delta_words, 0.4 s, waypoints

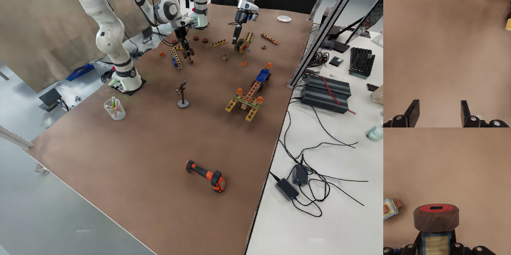R -36 637 1079, 31 93 -21, 27 -30 -91, 32. L 272 551 1051, -19 91 -37, -32 -42 -85, 53. Camera 765, -1 83 56, 100 2 0

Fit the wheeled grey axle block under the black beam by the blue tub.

R left 66 down 8 away 36 tipaway 10 cw 1 tipleft 13 close 31 L left 2 down 12 away 17 tipaway 3 cw 16 tipright 10 close 1
